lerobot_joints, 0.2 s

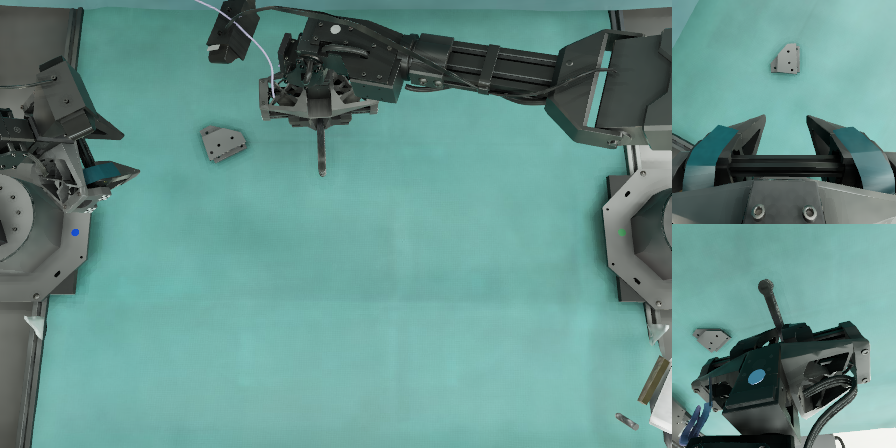R joints -17 39 -26 1 74 69, 156 39 61, 0 0 -100, 6 -100 0, 8. L joints 26 -55 71 1 39 -2, 89 297 107, 25 -49 -83, -89 -46 0, 51. Camera -150 13 786, 21 0 -98, 1 -100 0
{"right_j1.pos": -16.9, "right_j2.pos": 39.0, "right_j3.pos": -25.7, "right_j4.pos": 0.7, "right_j5.pos": 74.3, "right_j6.pos": 69.4, "right_grip.pos": 12, "left_j1.pos": 26.1, "left_j2.pos": -54.5, "left_j3.pos": 70.9, "left_j4.pos": 1.1, "left_j5.pos": 39.1, "left_j6.pos": -2.0, "left_grip.pos": 78}

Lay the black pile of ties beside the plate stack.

{"right_j1.pos": -16.5, "right_j2.pos": 43.1, "right_j3.pos": -28.5, "right_j4.pos": 0.2, "right_j5.pos": 72.3, "right_j6.pos": 73.3, "right_grip.pos": 0, "left_j1.pos": 26.5, "left_j2.pos": -53.5, "left_j3.pos": 71.1, "left_j4.pos": 1.0, "left_j5.pos": 38.8, "left_j6.pos": -1.9, "left_grip.pos": 80}
